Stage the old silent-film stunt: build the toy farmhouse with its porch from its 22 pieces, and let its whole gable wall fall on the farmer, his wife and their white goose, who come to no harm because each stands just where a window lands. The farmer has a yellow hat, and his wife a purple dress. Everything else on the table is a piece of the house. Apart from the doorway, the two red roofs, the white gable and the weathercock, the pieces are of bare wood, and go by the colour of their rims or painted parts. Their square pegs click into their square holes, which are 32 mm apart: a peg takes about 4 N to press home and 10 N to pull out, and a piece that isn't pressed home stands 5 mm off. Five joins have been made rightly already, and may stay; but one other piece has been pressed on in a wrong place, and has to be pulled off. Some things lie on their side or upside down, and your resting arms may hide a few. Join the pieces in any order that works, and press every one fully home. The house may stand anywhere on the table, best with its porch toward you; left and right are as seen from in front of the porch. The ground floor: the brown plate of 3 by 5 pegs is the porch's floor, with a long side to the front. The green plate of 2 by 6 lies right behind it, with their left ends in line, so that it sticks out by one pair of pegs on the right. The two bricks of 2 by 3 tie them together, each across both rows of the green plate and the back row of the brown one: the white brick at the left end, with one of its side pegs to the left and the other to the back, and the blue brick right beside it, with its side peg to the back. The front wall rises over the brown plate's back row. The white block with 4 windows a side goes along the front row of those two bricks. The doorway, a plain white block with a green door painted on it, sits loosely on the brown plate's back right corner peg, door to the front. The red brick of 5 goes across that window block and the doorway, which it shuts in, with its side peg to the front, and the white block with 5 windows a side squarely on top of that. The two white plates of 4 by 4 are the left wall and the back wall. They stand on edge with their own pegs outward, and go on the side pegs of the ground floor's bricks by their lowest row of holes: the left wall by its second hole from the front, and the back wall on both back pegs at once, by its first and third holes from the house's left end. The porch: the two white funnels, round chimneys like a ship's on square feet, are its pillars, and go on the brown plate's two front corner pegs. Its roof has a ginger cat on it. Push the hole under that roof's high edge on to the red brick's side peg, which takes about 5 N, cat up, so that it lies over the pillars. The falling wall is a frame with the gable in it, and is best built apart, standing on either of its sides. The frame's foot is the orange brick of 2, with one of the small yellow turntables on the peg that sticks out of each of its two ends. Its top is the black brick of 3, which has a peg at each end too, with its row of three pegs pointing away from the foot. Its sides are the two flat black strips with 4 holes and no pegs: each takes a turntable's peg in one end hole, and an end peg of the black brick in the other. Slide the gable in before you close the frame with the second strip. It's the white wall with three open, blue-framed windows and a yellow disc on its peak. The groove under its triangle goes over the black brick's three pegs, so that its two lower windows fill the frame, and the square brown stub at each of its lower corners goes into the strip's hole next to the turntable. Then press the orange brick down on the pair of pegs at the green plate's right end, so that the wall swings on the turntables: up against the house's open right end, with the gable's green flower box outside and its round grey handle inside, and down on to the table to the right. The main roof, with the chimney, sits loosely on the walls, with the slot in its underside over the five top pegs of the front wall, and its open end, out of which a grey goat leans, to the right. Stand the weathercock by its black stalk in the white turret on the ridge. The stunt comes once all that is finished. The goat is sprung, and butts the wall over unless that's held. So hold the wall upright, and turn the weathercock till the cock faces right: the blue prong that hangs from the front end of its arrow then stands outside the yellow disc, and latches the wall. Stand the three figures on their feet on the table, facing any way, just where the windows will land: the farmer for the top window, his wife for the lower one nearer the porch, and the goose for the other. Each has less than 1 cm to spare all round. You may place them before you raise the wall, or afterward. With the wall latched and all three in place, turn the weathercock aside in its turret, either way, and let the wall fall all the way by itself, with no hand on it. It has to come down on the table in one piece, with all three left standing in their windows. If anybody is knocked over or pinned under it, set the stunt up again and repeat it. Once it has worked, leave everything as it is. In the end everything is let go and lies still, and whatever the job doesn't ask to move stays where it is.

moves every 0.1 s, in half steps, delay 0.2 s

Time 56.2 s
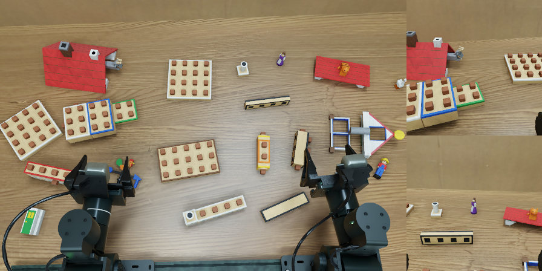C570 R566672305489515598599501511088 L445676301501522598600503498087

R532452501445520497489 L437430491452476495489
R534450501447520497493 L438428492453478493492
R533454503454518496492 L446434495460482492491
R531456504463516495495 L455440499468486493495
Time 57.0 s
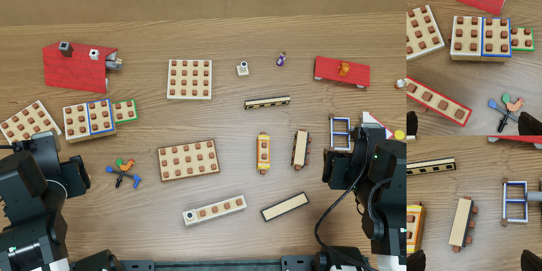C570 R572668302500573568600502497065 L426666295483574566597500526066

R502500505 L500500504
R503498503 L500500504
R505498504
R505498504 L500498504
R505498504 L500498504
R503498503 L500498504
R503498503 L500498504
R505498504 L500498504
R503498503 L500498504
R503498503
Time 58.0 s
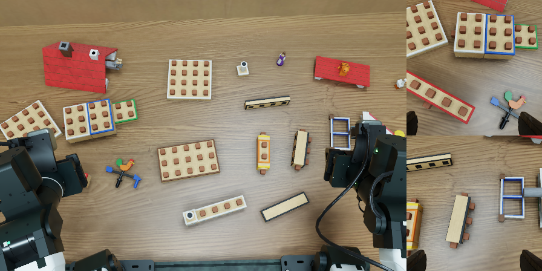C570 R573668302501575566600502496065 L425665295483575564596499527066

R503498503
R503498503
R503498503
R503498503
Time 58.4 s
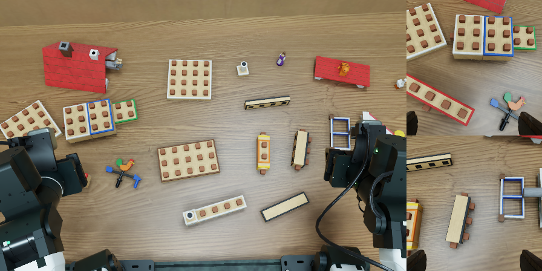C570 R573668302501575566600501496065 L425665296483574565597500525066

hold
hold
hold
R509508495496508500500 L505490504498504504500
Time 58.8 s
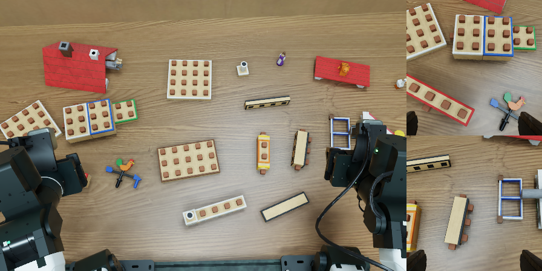C570 R573668302502574567600501496065 L425665296483574565597500525066

R517518485490514502500 L509480510496508509500
R529528477483524504500 L525486523491522511500
R537538468475532507500 L536490533486532514500
R549544462471544507500 L555504540480546518500
R556548454468552508500 L565514547474558520500
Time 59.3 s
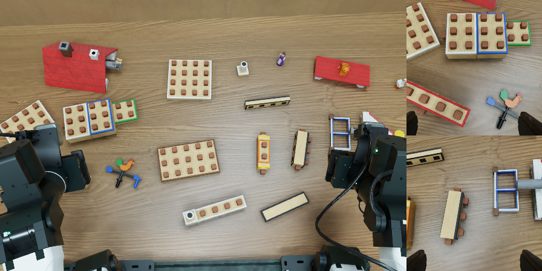C570 R575670300506578562599501489065 L428666299488577562598501518066

R553542455473550508500 L578520546473566523500
R548536457475548507500 L585522546472568525500
R534526466482536506500 L590522538476570527500
R524518473485528505500 L591526536477572525500
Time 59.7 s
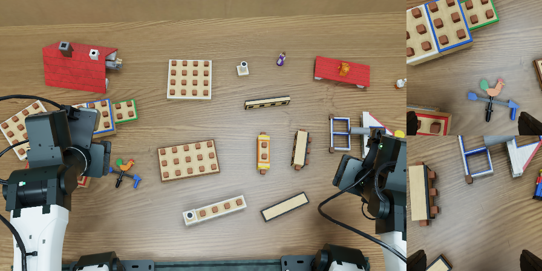C570 R583678294515588545594501466065 L441673306501587549598507484066

R512508488495516502500 L595532527478572526500
R504502500499506502500 L599534522478574526500
L604538511478574526500
L604540506481574525500
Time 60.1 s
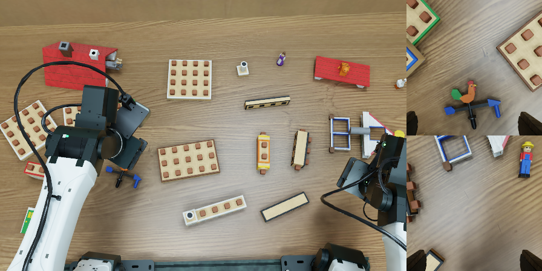C570 R586681291519591537589500455065 L458682311509595531583510445066

L603544498483574525500
L602546490483574525500
L593546491487568521500
L584544496491560516500
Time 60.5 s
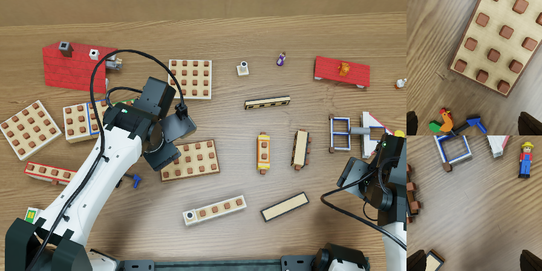C570 R586681291519591537589500454065 L476692310507599512553507415066

L562536498496546514500
L549528503500534511500
L523522497501520509500
L504524491499512508500
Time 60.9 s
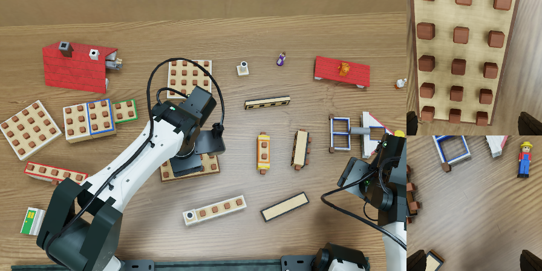C570 R587681291519591537589500454065 L488702307501600501525501403066

L497514492496506505500
L495512491495502502500
L498506495
L500504494
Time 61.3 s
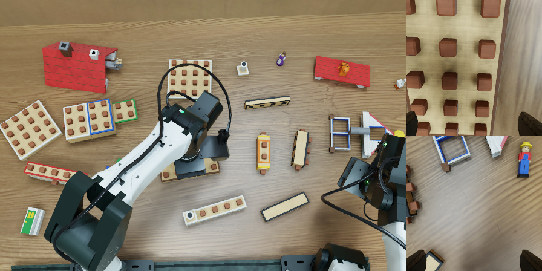C570 R587681291519591537589500454065 L489705306499600500519500402066

L500504494
L502502494
L502502494
L502502496
L502502496
L502502496
L502502496
L502502496
L502502496
L502502496
hold
L501508498
L502512501
L502526505
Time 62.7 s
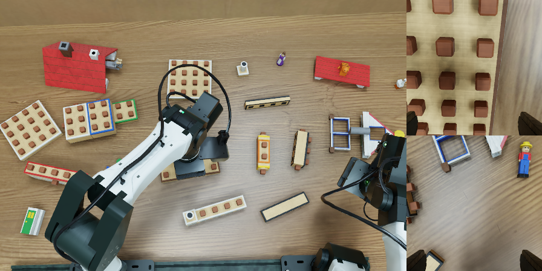C570 R587681291519591537589500454065 L489705306499600499519500402066

L503532508501500498500
L500528504
L499524502
L501520503
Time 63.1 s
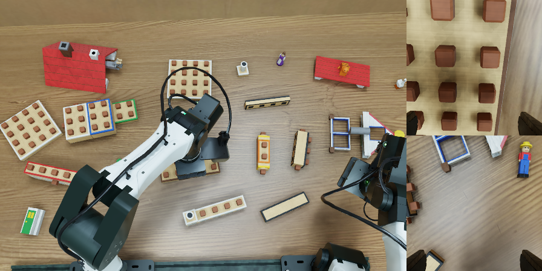C570 R587681291519591537589500454065 L490709306499600499519500402066

L499520502
L500520500
L499516502
L500516500
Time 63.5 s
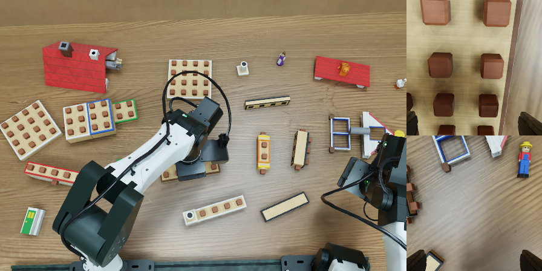C570 R587681291519591537589500454065 L490713306499600499518500402066

L500516500
L499512502
L499506502
hold
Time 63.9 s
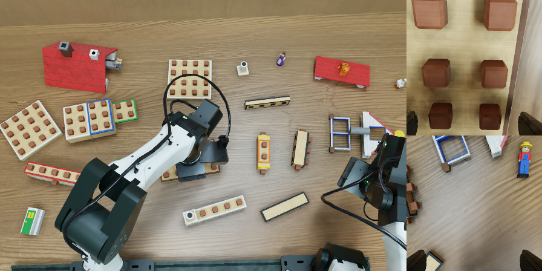C570 R587681291519591537589500454065 L490716306499600499518500402066

hold
hold
hold
hold
L499500502500500500460
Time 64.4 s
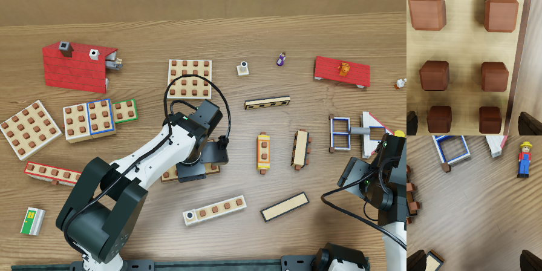C570 R587681291519591537589500454065 L490716306499600499518499402066

L500500500500500500460
L500500500500500500460
L500500500500500500460
L500500500500500500460
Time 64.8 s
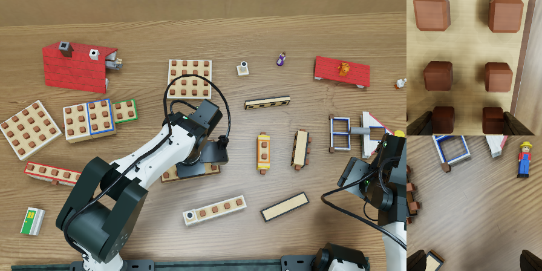C570 R587681291519591537589500454065 L490716307499600499518499402045

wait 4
L506470511506496496490
L514440523513494490490
L513444531509496493490
L511448541506498496490
L508442564508496497490
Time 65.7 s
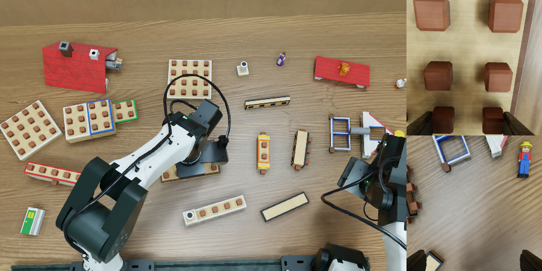C570 R587681291519591537589500454065 L490715307499600499519499402045

L503446577507496499490
L498460588507496499490
L494472591507496499490
L496488583508498497490
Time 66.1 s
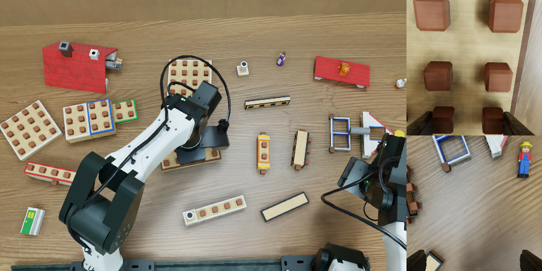C570 R587681291519591537589500454065 L490709315500600500522500402045

L498498573510498498490
L498514536504500500490
L494524508499500502490
L497516501
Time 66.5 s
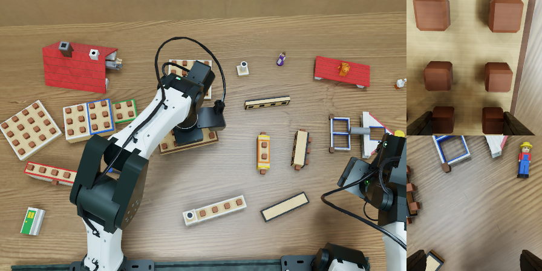C570 R587681291519591537589501454065 L488710326500600500524500403045

L494510498
hold
L498498504
L498496504
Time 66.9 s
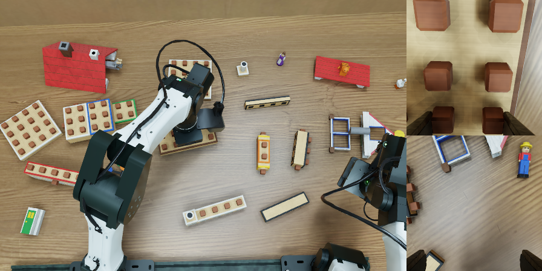C570 R587681291519591537589501454065 L488714326500600499524499403045

L498496504
L498496504
L498496504
L498496504
L498496504
L499496502
L501496503
L501496503
L501496503
L499496502
L501496503
L501496503
L499496502
L499496502
L501496503
L501496503
L499496502
L499496502
L501496503
L501496503
L499496502
L499496502
L501500503499502502490
L500504504498502504490
L500506504
L501506507
L503500508
L503502508
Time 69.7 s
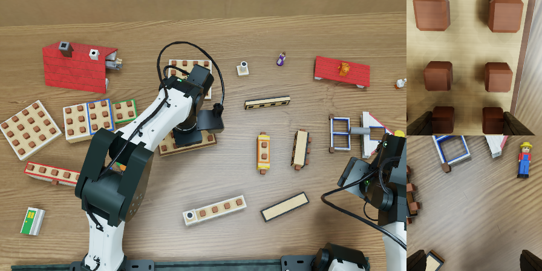C570 R587681291519591537589501454065 L488715326499600498524498403045

L503500508
L503500508
L501500507
L502500505
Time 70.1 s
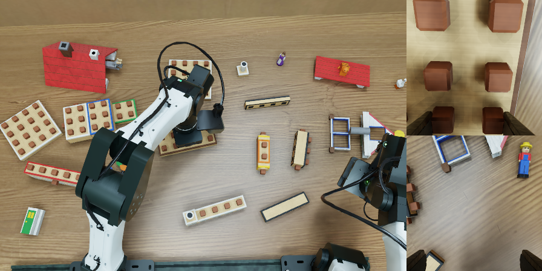C570 R587681291519591537589501454065 L488716326499600497524498403045

L502500505
L502500505
L502500505
L502500505
L502500505
L502500505
L502500505
L502500505
L502500505
L502500505
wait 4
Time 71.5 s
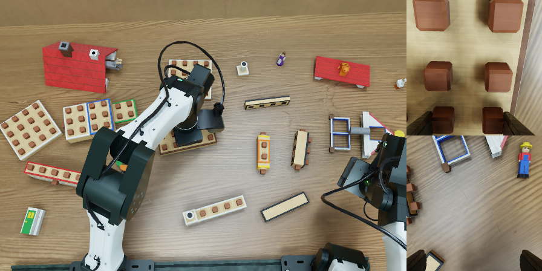C570 R587681291519591537589501454065 L488716327499600498524498403045

L500500500500500500516
L500500500500500500516
L500500500500500500514
hold
L502496501
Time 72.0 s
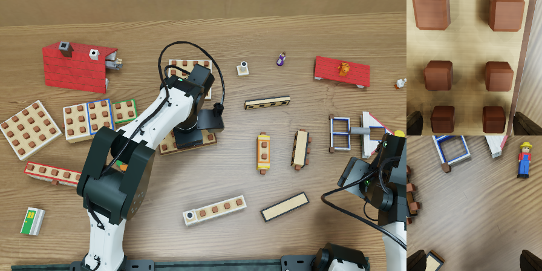C570 R587681291519591537589501454065 L487716327498600498523498403059

L502496501
L502496501
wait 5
L507464509508500497500
L510430522514500493500
L508416518514494493500
L502410510511490494500
L491412507507480494500
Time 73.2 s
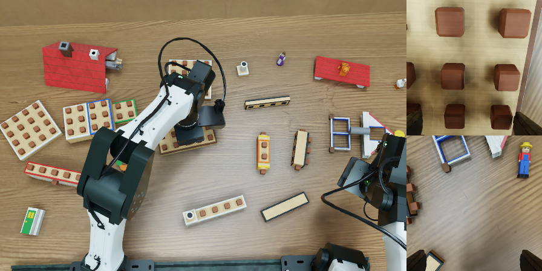C570 R587681291519591537589501454065 L489713329499600500523501403060

L484416508505468493500
L469428513504450491500
L457434519505434489500
L448442520504420486500
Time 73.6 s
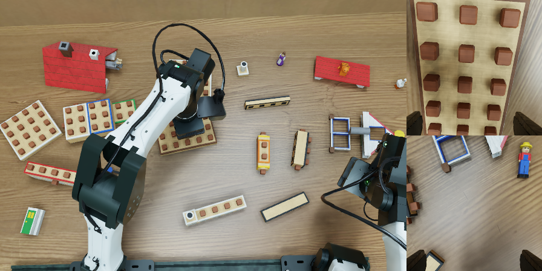C570 R587681291519591537589501454065 L487703330500600501531501405060

L447446519502412486500
L446448514501408483500
L449450513501406483500
L448452511499406482500
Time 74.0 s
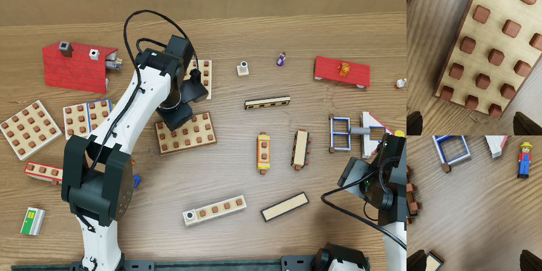C570 R587681291519591537589501454065 L478698334501600501564500423060

L448452511498406484500
L447474508493404486500
L447494508488404486500
L448498504488404486500
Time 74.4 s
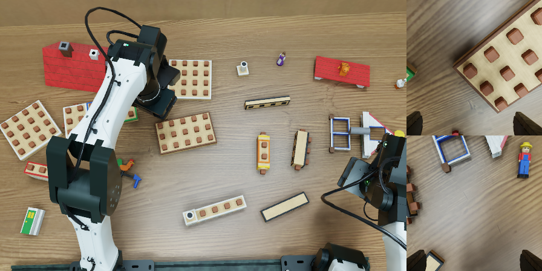C570 R587681291519591537589501454065 L468695336505600501591495459060

L446498504488404486500
L447498502488404488500
L446496499486404488500
L446496499486404486500
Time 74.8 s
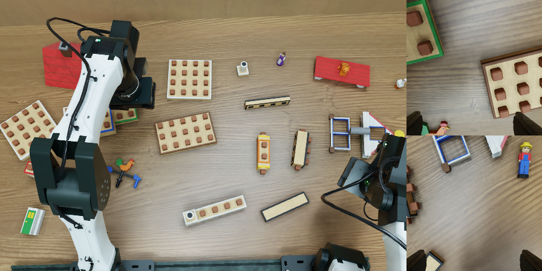C570 R587681291519591537589501454065 L458694338510600501599490505060

L446498499486404486500
L445498497486404486500
L446496495486406486500
L447496493485406485505
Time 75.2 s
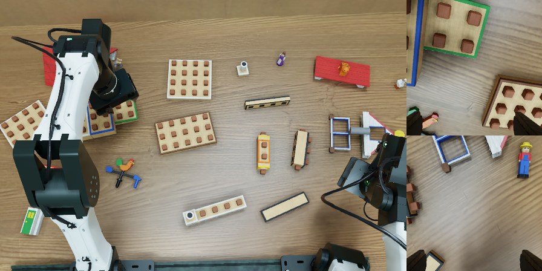C570 R587681291519591537589501454065 L447693339513599502586487550060

L447494493485406485505
L447494493485404485500
L446496490485404485500
L447498487484404482500
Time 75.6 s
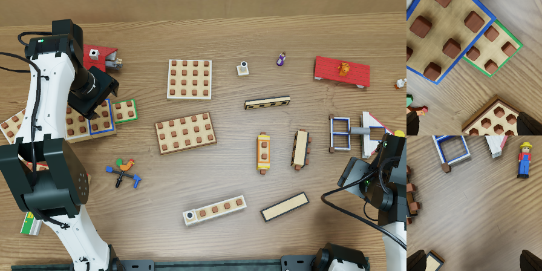C570 R587681291519591537589501454065 L437692339517598504554487583064

L447498487484406482500
L456512480482414482500
L466528477481422483500
L481534479483438484500
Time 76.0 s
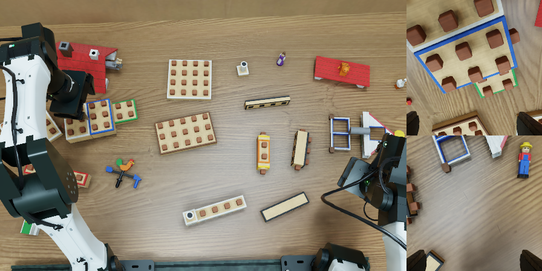C570 R587681291519591537589501454065 L427691338520598507510490599064

L491536479484450487500
L500530485488468488500
L506526485489480491500
L505522487492490492500
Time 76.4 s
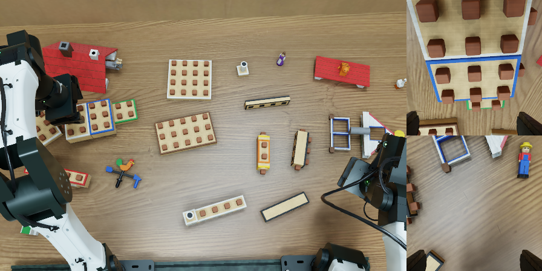C570 R587681291519591537589501454065 L422694336522597508482496598064

L506522485494496493500
L506522485494496493500
L506520485494496493500
L505516487494496493500
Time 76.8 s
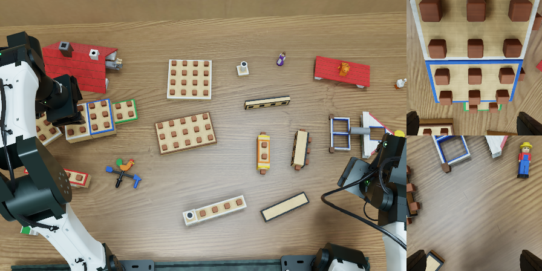C570 R587681291519591537589501454065 L422695336522597508478497597064

L505514487494496493500
L504514486493496495500
L504516486493496495500
L504516486493496495500
L504516486493496495500
L504514486493496495500
L504514486493496495500
L503514488493496495500
L503514488493496495500
L503514488495498496500
L505512489495498496500
L505512489495496496500
L504510491495496496500
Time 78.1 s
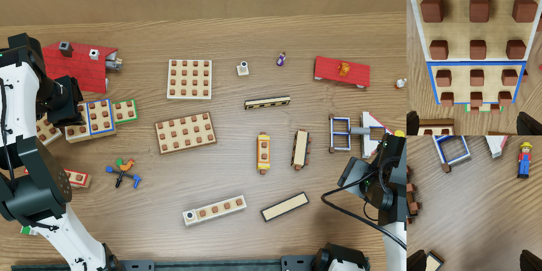C570 R587681291519591537589501454065 L422695336523597508478497597064

L504510491495496496500
L504510491495498496500
L504510491495498496500
L504510491495496496500
L504510491495496496500
L504510491495496496500
L504510491495498496500
L504510491495498496500
L502510490495496496500
L500498496498496495500
L498484499500498496500
L499484502
L498486504
L512516496497498497500
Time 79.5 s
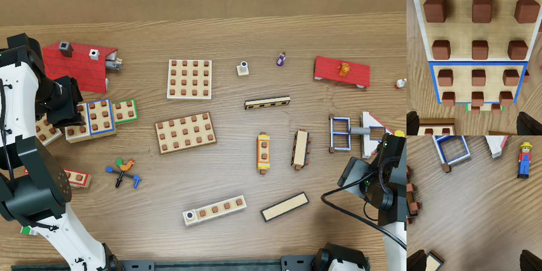C570 R587681291519591537589501454065 L422695336523597508477497597064

L523536492493498495500
L525538487492496494500
L524544488492496494500
L524546495493498495500
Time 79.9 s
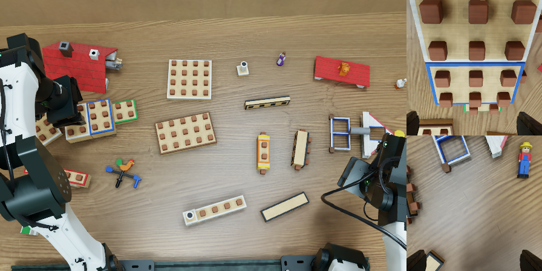C570 R587681291519591537589501454065 L422696335523597508477498597064

L523540492493498495500
L524538490493498495500
L521536491495498496500
L523534492495498496500
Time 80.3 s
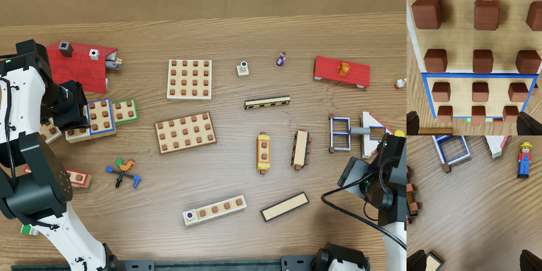C570 R587681291519591537589501454065 L424701336523597507476498597064

L521528491493498495500
L519526491493498495500
L518528492493498495500
L511524489495500496500
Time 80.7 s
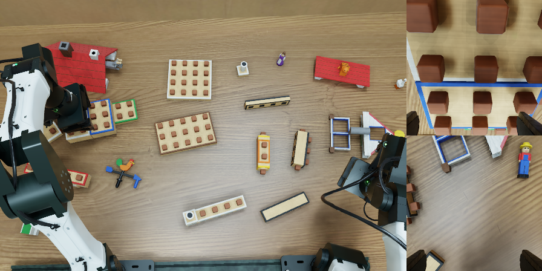C570 R587681291519591537589501454065 L425705336523597508476498597064

L505520489495500496500
L505514489495500496500
L505514489
L506512490
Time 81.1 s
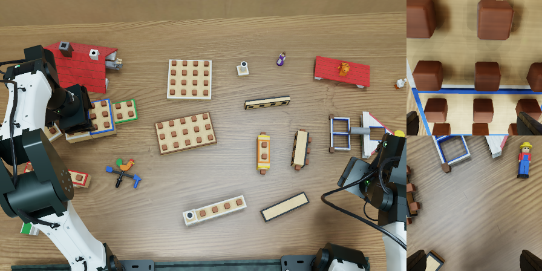C570 R587681291519591537589501454065 L425706336523597507476499597064

L508512490
L508512490
L508512490
L508512490
L508512492
L507508494
L503504497
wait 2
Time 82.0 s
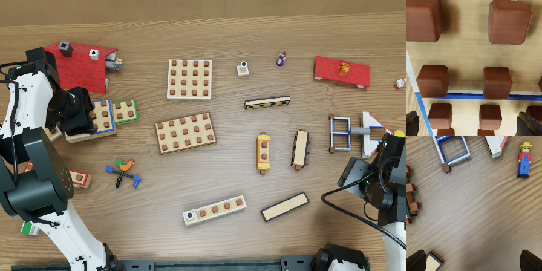C570 R587681291519591537589501454065 L426708335525597506476500597064

L501502498501502498460
L501502498501502498460
L502500501500502500460
L503500499500502500460
